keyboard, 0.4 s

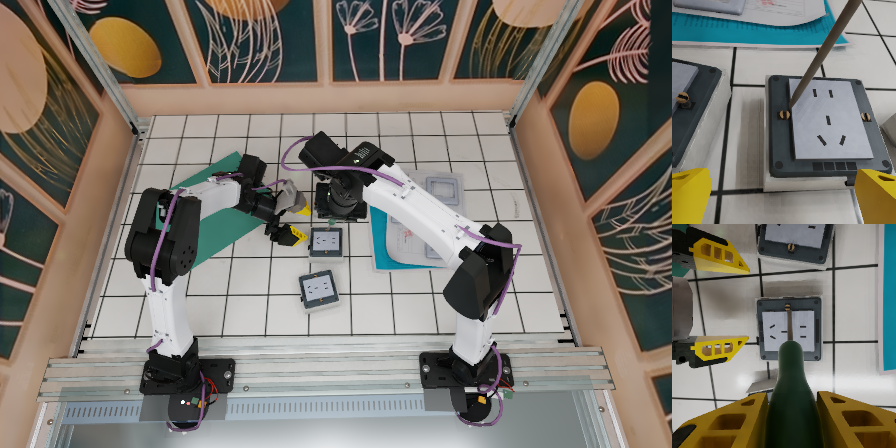R -4 739 439, -14 96 25, 99 15 -1, 24. L -83 875 486, 85 52 -12, -7 -13 -99, 74. Camera 933, 0 87 49, 100 0 0

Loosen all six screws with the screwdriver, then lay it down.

R> x24 L> d2 f11 s33 q2 l1
